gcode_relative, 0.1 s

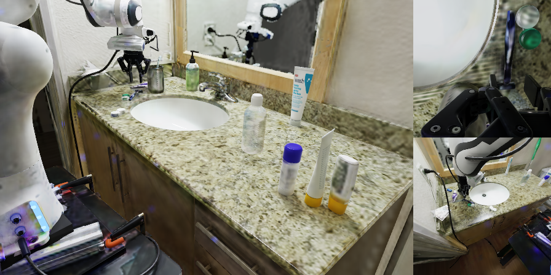R 594 439 71, 7 9 -99, -59 81 3, 38. Camera -92 -580 377, 67 60 -43, 67 -74 2

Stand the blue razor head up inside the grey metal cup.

G91 G1 X0.2 Y2.9 Z-0.6 A0.0 B0.0 C0.2 S38.5
